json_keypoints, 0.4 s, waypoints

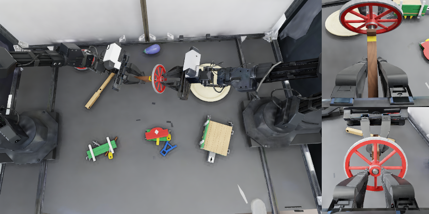R 154 -57 156, 25 87 -42, 96 -26 2, 19. L 175 21 118, -24 -89 -39, -96 27 -1, 14. Camera -162 -30 810, 31 -1 -95, -6 -100 -1
{"right": {"points": [124.1, -161.6, 205.9, 134.7, -51.6, 155.3, 172.4, -61.9, 156.0]}, "left": {"points": [204.8, 127.6, 165.5, 159.2, 25.8, 118.1, 191.7, 16.6, 118.6]}}

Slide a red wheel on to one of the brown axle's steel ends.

{"right": {"points": [126.2, -150.8, 200.8, 146.4, -43.3, 150.4, 165.7, -48.6, 150.8]}, "left": {"points": [204.9, 127.6, 165.4, 165.7, 24.0, 118.2, 185.0, 18.5, 118.5]}}
